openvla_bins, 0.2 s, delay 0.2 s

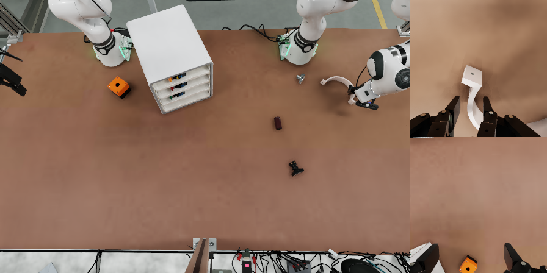R -538 -118 607, 3 42 91, -100 -1 4, 89. L 768 -221 1144, 13 -3 99, -96 -26 11, 34. Camera 1049, -2 -33 -94

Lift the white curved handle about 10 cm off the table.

128 128 128 128 128 128 254 128 127 126 128 127 129 1
